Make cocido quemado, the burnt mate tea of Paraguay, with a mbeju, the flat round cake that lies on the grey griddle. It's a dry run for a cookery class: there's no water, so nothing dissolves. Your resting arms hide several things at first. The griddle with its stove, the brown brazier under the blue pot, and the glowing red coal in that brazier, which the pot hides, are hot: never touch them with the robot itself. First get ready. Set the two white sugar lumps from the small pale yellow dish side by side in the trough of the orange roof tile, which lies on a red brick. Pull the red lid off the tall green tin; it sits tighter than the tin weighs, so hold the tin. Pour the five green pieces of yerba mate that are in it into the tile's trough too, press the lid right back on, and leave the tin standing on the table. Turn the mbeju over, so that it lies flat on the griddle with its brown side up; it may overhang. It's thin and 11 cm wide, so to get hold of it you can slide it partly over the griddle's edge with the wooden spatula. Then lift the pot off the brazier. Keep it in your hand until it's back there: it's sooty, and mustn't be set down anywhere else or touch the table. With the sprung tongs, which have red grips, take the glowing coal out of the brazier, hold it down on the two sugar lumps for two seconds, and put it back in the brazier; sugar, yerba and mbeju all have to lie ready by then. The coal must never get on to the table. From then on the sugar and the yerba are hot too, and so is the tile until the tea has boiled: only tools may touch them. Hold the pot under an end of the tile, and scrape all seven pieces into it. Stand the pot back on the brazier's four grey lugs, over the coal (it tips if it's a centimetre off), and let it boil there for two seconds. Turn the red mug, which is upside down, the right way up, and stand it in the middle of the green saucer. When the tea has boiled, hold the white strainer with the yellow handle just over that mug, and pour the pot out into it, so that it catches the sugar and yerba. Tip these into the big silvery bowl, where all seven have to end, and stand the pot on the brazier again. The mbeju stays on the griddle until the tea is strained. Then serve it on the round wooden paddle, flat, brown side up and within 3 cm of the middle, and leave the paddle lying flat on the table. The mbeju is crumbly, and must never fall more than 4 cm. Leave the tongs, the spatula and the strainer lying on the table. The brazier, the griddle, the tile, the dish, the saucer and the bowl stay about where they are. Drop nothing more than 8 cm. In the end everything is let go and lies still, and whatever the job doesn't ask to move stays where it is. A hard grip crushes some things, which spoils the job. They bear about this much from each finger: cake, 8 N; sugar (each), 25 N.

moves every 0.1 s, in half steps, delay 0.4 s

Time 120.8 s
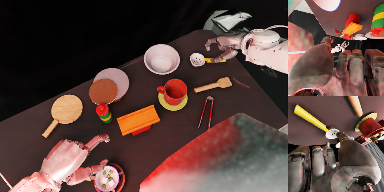C566 R577683385463593497516503401044e636600303 L471653275556579524507467594049e432599169

L462532466485498514500
L480518483491498507500
L495504497
hold
